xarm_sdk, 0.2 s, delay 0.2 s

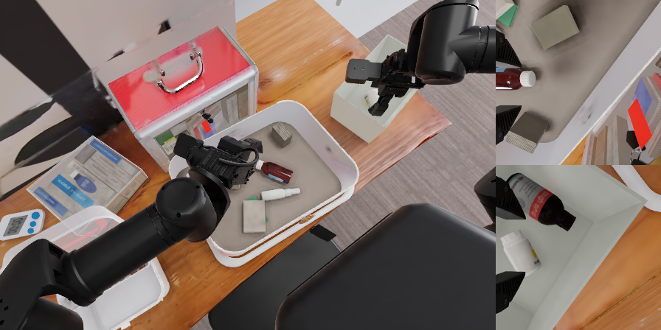R 325 -526 99, 14 -24 -96, 69 -68 27, 68. L 369 -112 129, 5 -45 -89, 44 -79 42, 48. Camera 164 53 821, 27 -20 -94, -59 -81 0
right.set_servo_cartesian([325.1, -526.1, 98.9, 164.5, 4.2, 44.3])
right.set_gripper_position(536)
left.set_servo_cartesian([369.0, -112.4, 129.2, 154.7, 9.1, 24.7])
left.set_gripper_position(378)

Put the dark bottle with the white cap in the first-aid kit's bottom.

right.set_servo_cartesian([324.9, -526.1, 98.7, 164.5, 4.1, 44.3])
right.set_gripper_position(546)
left.set_servo_cartesian([369.7, -129.5, 73.6, 154.0, 9.0, 25.1])
left.set_gripper_position(380)
